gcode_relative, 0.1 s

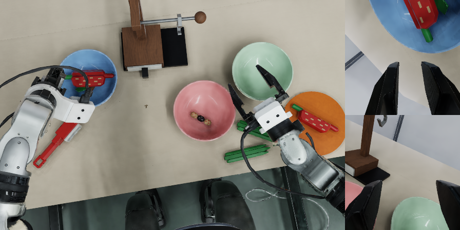R 328 -140 126, 91 41 -6, 40 -86 30, 59. L 389 235 101, 68 -5 -73, -59 55 -59, 23. Camera 146 27 816, 19 -2 -98, -12 -99 0

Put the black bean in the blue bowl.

T1 G91 G1 X2.2 Y-1.6 Z1.0 A-0.2 B1.0 C1.4 S60.2
T2 G91 G1 X-6.6 Y-25.2 Z-1.3 A0.5 B2.5 C-4.4 S23.7
